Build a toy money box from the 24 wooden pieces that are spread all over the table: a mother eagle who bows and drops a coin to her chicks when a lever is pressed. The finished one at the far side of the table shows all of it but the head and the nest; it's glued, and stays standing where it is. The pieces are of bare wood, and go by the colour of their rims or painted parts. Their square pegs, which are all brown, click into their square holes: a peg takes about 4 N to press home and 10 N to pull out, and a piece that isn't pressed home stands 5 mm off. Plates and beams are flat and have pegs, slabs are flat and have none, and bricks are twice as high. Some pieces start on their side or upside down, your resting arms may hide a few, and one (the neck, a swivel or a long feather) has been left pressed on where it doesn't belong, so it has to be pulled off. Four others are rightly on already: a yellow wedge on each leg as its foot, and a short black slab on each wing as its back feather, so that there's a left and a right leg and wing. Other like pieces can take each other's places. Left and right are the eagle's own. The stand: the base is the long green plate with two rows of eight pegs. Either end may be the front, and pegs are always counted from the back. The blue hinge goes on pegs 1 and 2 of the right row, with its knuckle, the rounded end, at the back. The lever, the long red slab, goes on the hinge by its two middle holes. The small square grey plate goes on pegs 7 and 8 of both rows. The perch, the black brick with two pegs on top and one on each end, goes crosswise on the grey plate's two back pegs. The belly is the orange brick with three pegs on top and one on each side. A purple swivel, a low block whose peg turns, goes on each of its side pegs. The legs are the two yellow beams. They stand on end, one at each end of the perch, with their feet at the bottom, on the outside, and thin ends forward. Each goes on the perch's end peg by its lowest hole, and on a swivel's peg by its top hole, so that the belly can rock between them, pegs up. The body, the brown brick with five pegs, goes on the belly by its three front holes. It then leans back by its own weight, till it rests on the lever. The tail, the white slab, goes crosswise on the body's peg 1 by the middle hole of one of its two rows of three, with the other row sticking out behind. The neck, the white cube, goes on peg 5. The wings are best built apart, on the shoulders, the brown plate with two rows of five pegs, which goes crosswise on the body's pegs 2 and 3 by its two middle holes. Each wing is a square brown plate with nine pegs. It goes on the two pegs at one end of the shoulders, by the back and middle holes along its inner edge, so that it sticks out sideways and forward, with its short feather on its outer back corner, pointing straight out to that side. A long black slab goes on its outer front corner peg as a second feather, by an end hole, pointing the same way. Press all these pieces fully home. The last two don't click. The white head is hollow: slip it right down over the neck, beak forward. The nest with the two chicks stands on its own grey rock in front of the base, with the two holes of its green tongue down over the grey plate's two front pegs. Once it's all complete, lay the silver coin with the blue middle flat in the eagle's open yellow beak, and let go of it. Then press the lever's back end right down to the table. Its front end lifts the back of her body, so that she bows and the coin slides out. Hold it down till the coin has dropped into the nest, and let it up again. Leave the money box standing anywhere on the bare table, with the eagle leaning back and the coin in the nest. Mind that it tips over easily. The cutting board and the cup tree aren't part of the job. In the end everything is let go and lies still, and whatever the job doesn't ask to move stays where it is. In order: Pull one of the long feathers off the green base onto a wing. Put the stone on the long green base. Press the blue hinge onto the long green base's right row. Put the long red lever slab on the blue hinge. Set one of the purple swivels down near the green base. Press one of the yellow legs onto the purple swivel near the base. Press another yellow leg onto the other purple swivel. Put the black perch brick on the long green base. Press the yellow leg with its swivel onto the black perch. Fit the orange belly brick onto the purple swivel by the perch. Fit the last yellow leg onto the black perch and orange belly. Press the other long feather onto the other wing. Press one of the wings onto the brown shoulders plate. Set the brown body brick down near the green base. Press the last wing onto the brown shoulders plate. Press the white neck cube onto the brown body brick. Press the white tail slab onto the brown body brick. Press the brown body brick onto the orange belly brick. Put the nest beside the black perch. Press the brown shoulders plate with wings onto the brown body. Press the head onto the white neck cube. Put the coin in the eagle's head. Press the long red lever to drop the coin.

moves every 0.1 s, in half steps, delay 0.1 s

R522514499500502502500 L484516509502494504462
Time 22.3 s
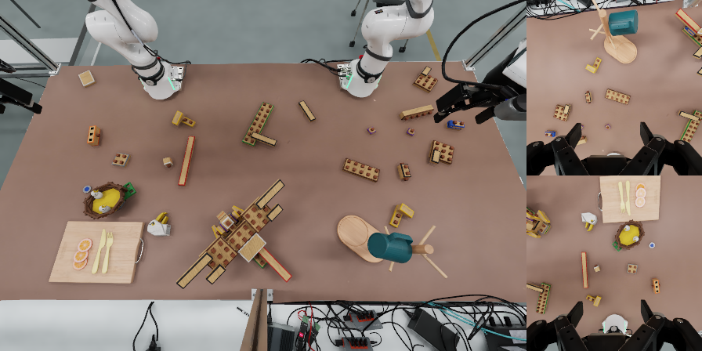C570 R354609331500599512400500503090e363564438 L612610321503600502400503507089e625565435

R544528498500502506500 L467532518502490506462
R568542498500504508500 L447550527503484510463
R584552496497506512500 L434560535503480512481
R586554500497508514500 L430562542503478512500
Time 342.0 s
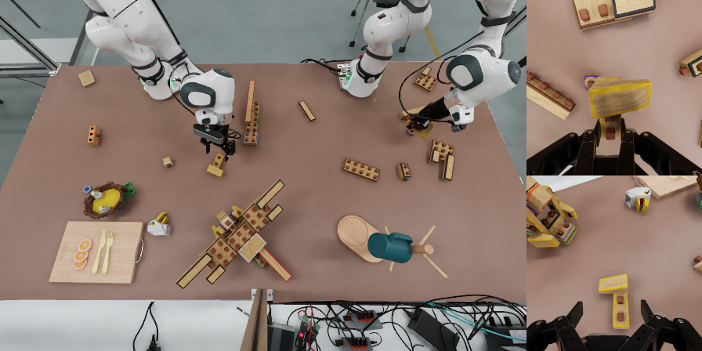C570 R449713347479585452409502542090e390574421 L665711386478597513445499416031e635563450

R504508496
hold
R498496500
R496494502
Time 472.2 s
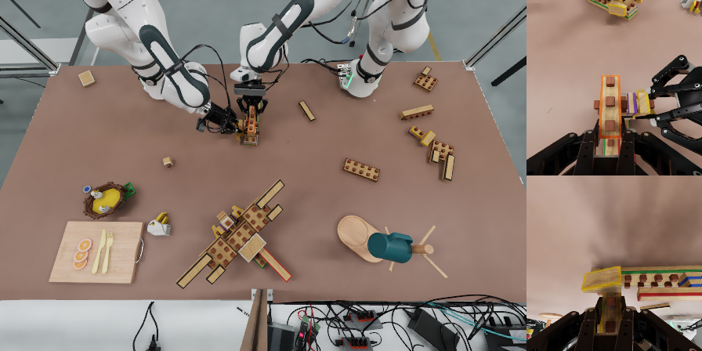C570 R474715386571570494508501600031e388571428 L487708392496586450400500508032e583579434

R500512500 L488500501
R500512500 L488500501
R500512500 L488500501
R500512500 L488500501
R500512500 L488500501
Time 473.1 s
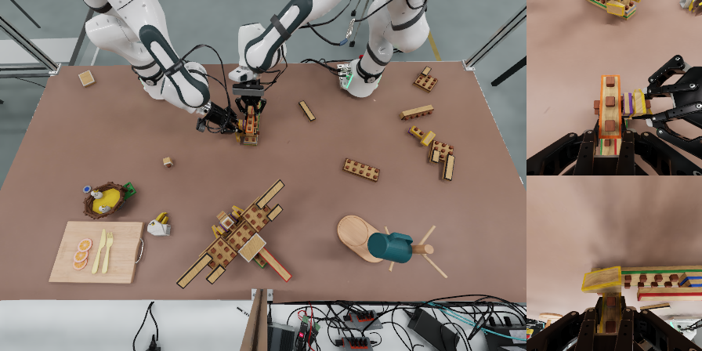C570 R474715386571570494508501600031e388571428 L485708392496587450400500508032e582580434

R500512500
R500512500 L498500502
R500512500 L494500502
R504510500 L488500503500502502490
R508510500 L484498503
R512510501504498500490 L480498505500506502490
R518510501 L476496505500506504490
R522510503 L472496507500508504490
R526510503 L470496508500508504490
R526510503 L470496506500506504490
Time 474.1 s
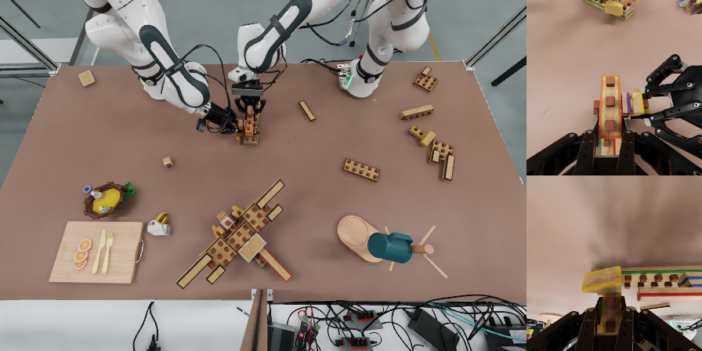C570 R474715386571570494508501600031e388571428 L484708392496587450400500509032e582580433

R526510501 L474496507500506504490
R526510501 L474496507500506504490
R526510501 L474496507500506504490
R526510501 L474496507500506504490
R526510501 L474496507500506504490
R526510501 L474496507500506504490
R526510501 L474496507500506504490
R518508501 L482498505
R512504501502500500490 L490498503500502502490
R508502498 L496500502
R502500498 L504500500500500500490
L504500500500500500522
L504500500500500500522
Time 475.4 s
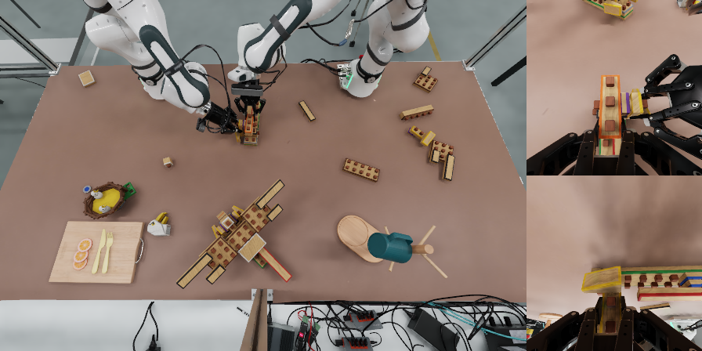C570 R474715386571570494508501600031e388571428 L484708392496587450400500510032e582580433

L504500500500500500522
L506502500500500500515
L510504501
L512506499
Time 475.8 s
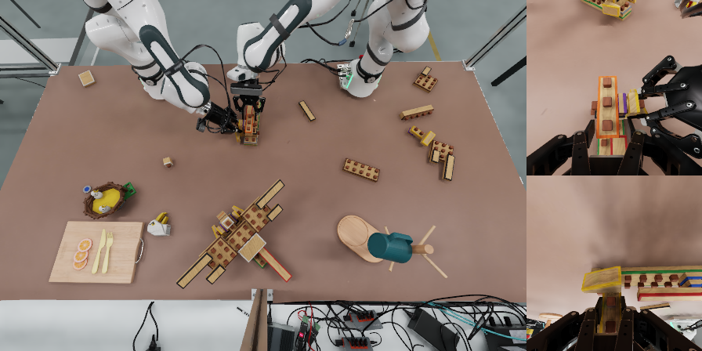C570 R474715386571570494508501600031e388571428 L483708392495587450401500510054e582580433

L512506499
L512506499
L510506499
L508504498
L506502498
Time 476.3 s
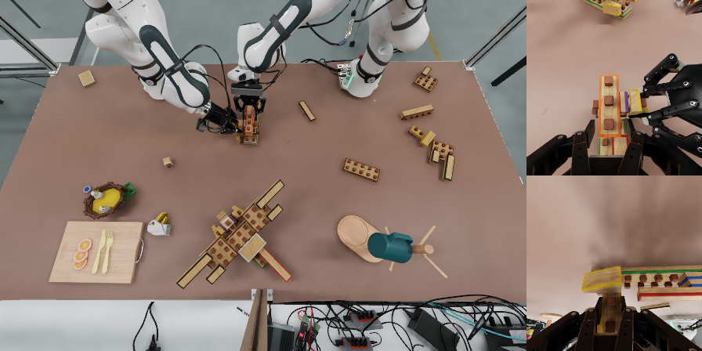C570 R474715386571570494508500600031e388571428 L484708392495587450401500510054e582580433

hold
L502494502
L500488504
L499478510
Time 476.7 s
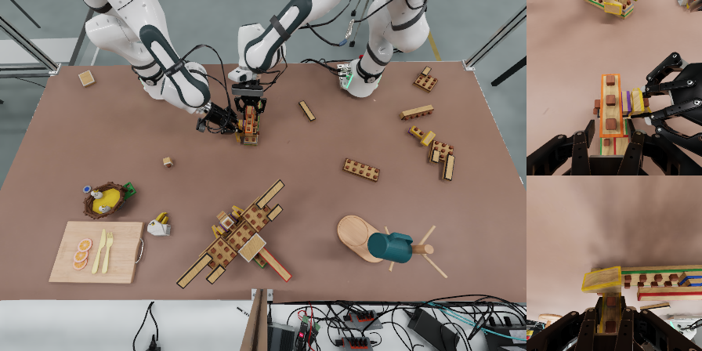C570 R474715386571570495508500600031e388571428 L484709392496587450401501510054e582580433

L501468516
L503456524
L504450530
L509452528
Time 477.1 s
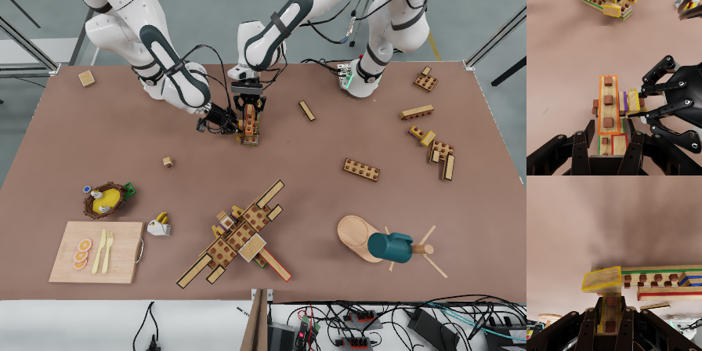C570 R475715386571570495508500600031e388571427 L483706393494587450401499510054e583579434

L513456525
L515464521
L515470519
L513474519
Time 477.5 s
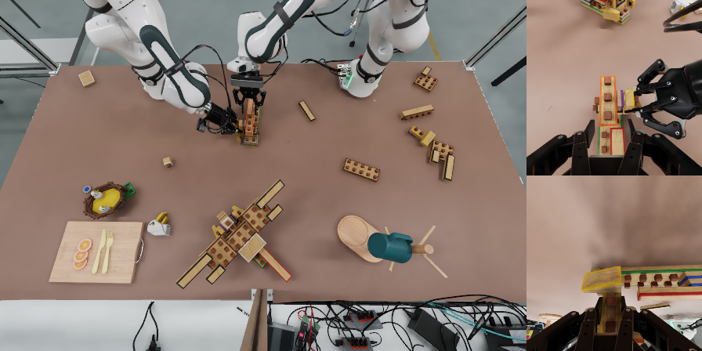C570 R475715386571570495508500600031e388571427 L483701396494587450401498510054e585577436

L511474519
L511474519
L511476517
L511482513
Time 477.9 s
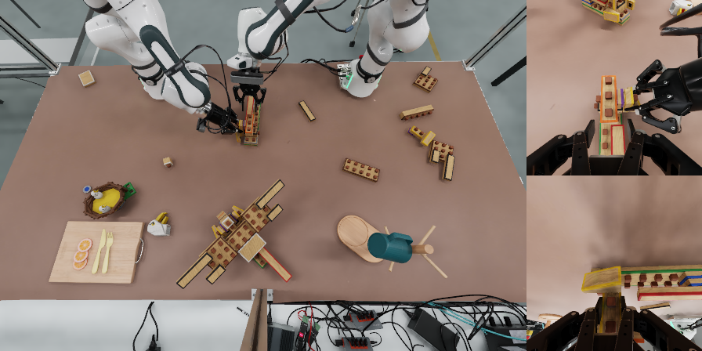C570 R475715386571570495508500600031e388571427 L484699398494587450401498510054e587576437

L509486511
L510490509
L510490509
L510490509
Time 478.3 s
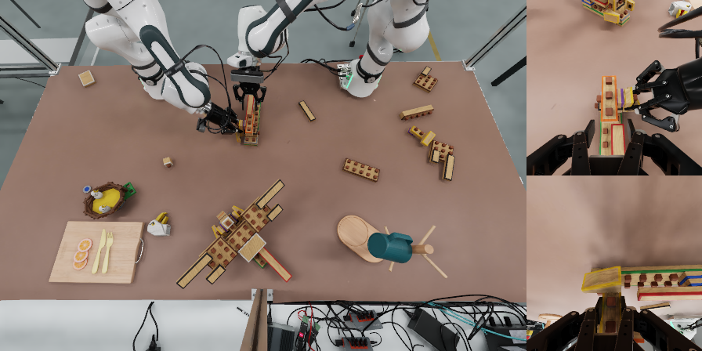C570 R475715386571570495508500600031e388571427 L484698398494587450401498510054e587575438

L508490508
L504492504
L502494502
hold
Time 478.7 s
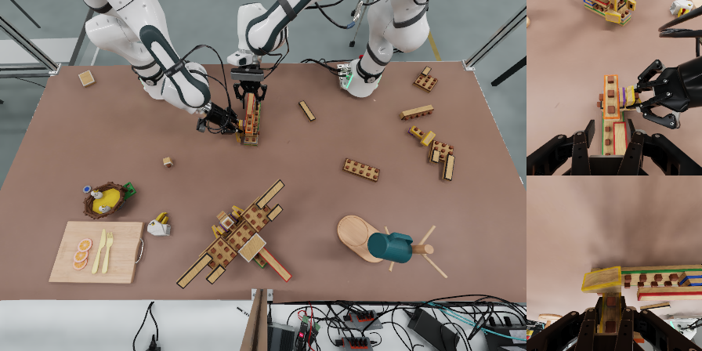C570 R475715386571570495508500600031e388571427 L485696399495587450400500510054e588575438

hold
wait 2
L516486493502496500506
L533470486502494500506
L558462471504492500505
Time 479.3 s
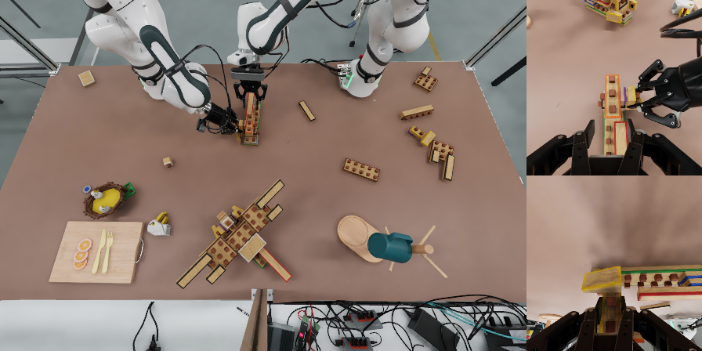C570 R475715386571570495508500600031e388571427 L486696399496587451400501509057e589574439

L576458456504490500500
L589460447504488500500
L593466445506486502500
L591472449506486502500
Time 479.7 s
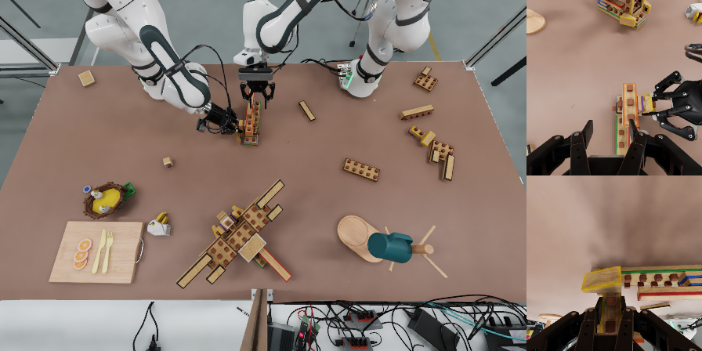C570 R475715386571570495508500600031e388571427 L496691394500588453400502503059e596570441

L589476453506488504500
L566484463506492504500
L566486465506492506500
L568486463506490506500
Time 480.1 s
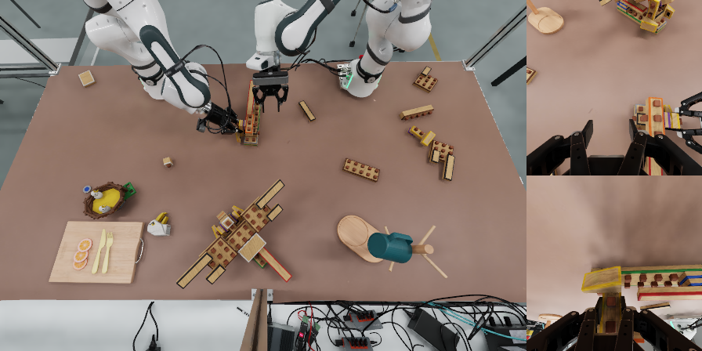C570 R475715386571570495508500600031e388571427 L507688388504589455400503497059e604567444

L576486458506488506500
L562486463504492504500
L566486463504492506500
L568486463504492506500
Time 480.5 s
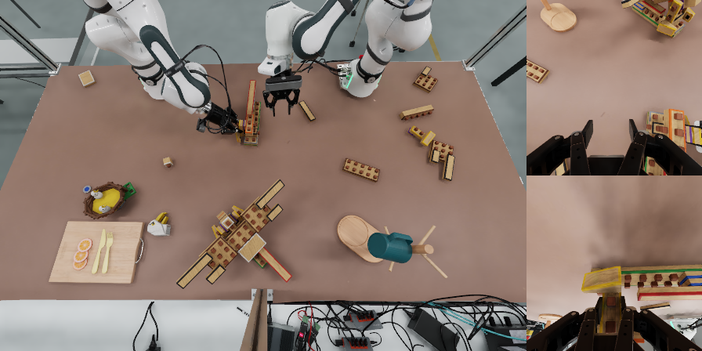C570 R475715386571570495508500600031e388571427 L519686382507591458401503490059e610565447

L578486462506490506500
L564486465504492506500
L568486465504490506500
L570486466504490506500
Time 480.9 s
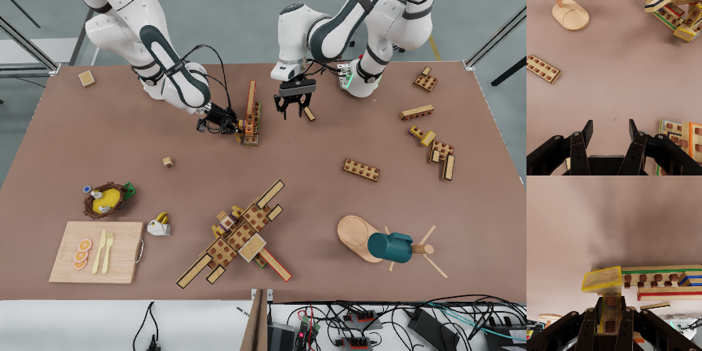C570 R475715386571570495508500600031e388571427 L530685378509592462401503485059e616563450

L580488464504488506500
L564488469502492506500
L568488469502492506500
L572488472502490506500
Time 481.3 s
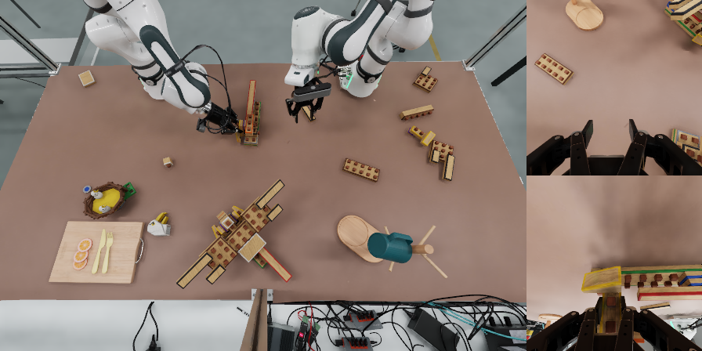C570 R475715386571570495508500600031e388571427 L541684374511593465402503479059e621563453

L582490468504488506500
L568490471502492506500
L572490472502492506500
L573490474502490508500
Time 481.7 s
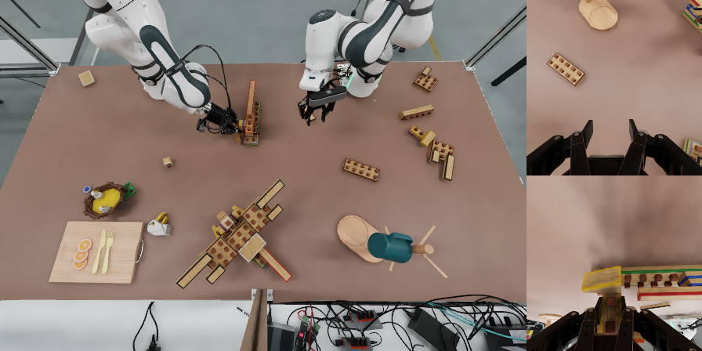C570 R475715386571570495508500600031e388571427 L553683370512594468404503473059e626562456

L584490472504488508500
L567490475502492506500
L571488476500490506500
L575488478500490506500
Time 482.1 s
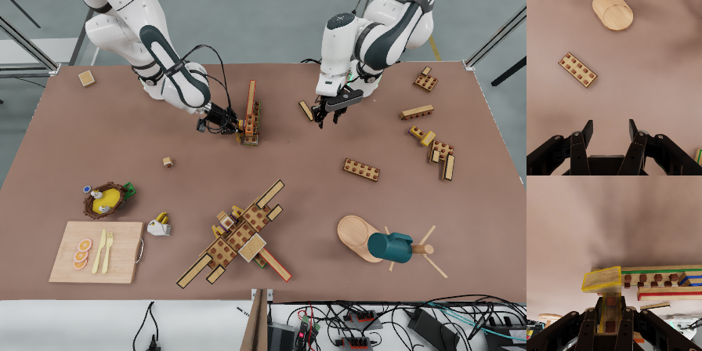C570 R475715386571570495508500600031e388571427 L564683368513595472405503467059e631562460

L585490476502488506500
L571490480502492506500
L577490480500490506500
L581490482500490506500
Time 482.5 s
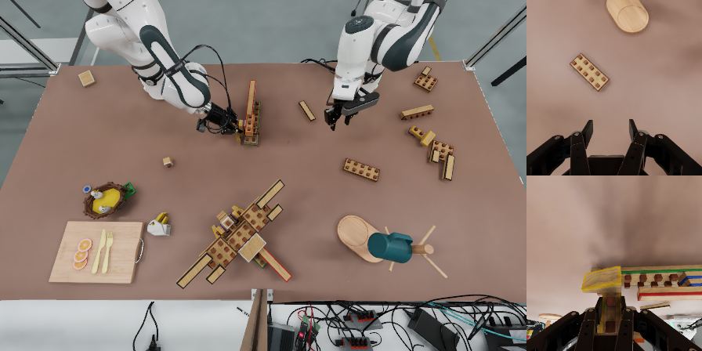C570 R475715386571570495508500600031e388571427 L576683366513596475407503462059e634563463

L589490483502488506500
L575490484500490506500
L579488486500490506500
L583488490500488504500
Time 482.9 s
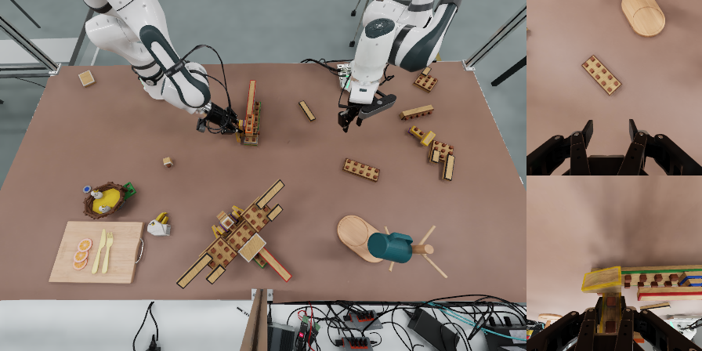C570 R475715386571570495508500600031e388571427 L588683364513597478410502457059e638564467

L593488491502486504500
L577488492502490504500
L581488492502490504500
L584488494500488504500
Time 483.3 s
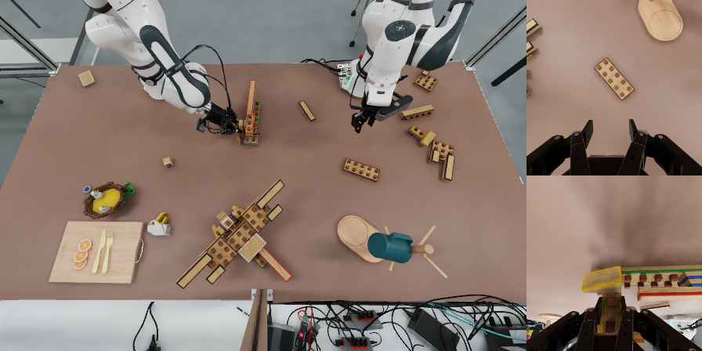C570 R475715386571570495508500600031e388571427 L599684364512597481412502452059e641565471

L596490497502486504500
L580490496500488502500
L584490498500488502500
L588490501500488502500
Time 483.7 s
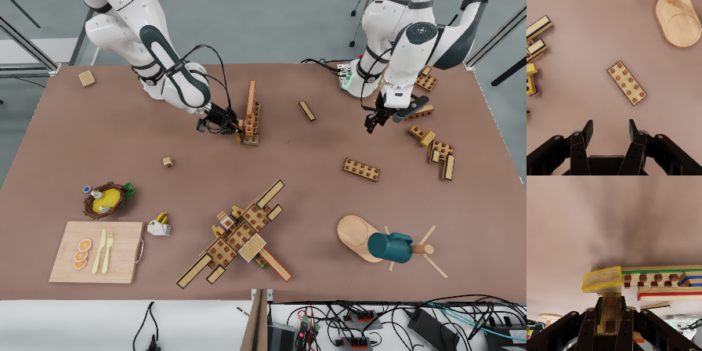C570 R475715386571570495508500600031e388571427 L611684364511598484415501447059e643566474

L600492503500488502500
L586490500500490502500
L590492503498490502500
L592494505498488502500
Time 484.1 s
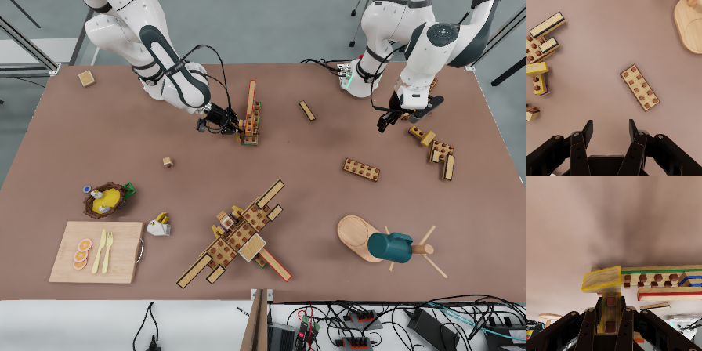C570 R475715386571570495508500600031e388571427 L622685366510599488418501442059e644567478

L604498507500486500500
L590496505498490498500
L594498507498490498500e507510522
L596502509498488498500e507508520
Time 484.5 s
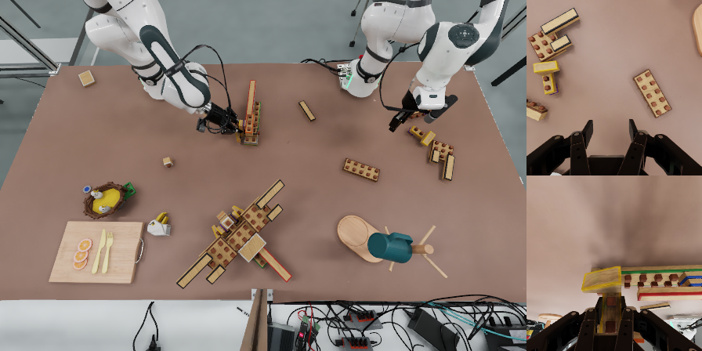C570 R475715386571570495508500600031e388571427 L633686368507599490422499437059e644568481

L606506511500488498500
L592502509500490498500
L595506513500490496500
L597510515500488496500
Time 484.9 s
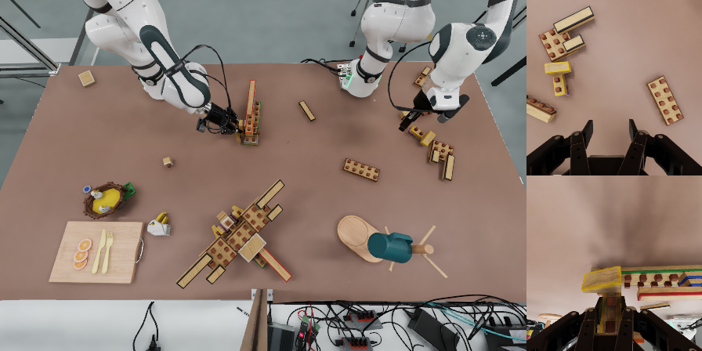C570 R475715386571570495508500600031e388571427 L644688370505600492426499433059e645569482

L607516518500486496500
L593514513500490496500
L595522513500490496500
L597528513500488494500
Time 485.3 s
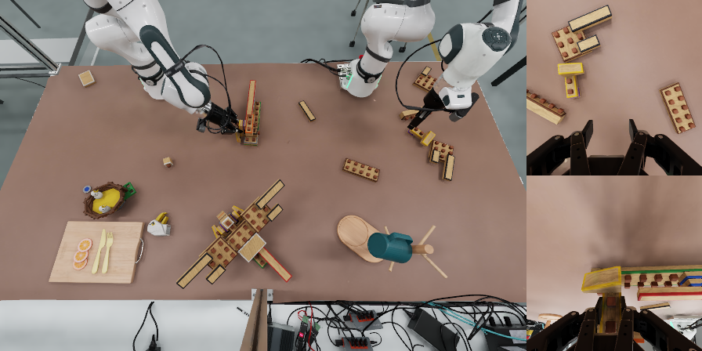C570 R475715386571570495508500600031e388571427 L654690374503600494430498429059e645569484

L607536516500486494500
L596534511500490494500
L597540513502490494500
L601544515504488494500
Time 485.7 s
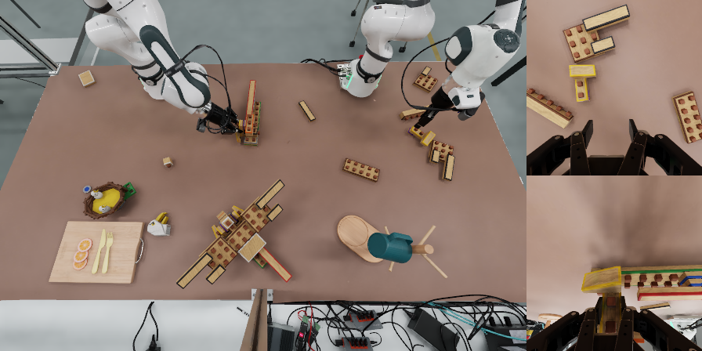C570 R475715386571570495508500600031e388571427 L663695378500600495434496425059e645569482

L609550518504486492500
L602540511504490492500
L602544511505490490500
L598542509505490490500
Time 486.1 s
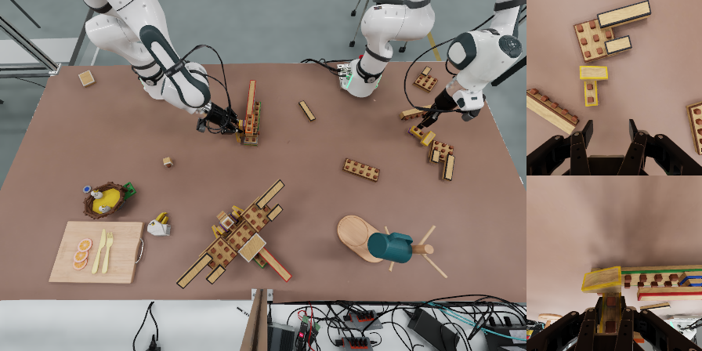C570 R475715386571570495508500600031e388571427 L671701382498600496439495421059e645567477

L594542507505490490500
L586540506504492492500
L574530502504494492500
L562526495504494492500
